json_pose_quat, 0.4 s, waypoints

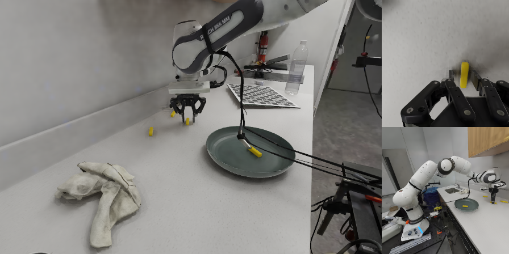R 755 -107 17, 2 -7 -100, 87 49 -2, 38. Camera 399 485 335, 45 -77 -45, -86 -51 0
{"arm": {"position": [0.755, -0.107, 0.017], "rotation": [0.025, 0.506, 0.862, -0.025], "gripper": 0.038}}

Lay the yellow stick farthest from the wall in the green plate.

{"arm": {"position": [0.761, -0.108, 0.012], "rotation": [0.035, 0.513, 0.858, -0.022]}}
